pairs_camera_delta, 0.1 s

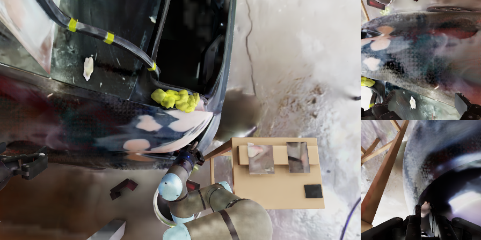R 58 111 1131, 29 -37 88, -87 -49 8, 15. L -351 64 603, 1 -28 96, -99 -13 -3, 87. Camera 2003, 6 -23 -97

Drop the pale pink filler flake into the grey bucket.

R: position x=+4 y=+11 z=-1 rotation rx=+0.1 ry=+0.0 rz=+0.0 grip=-15
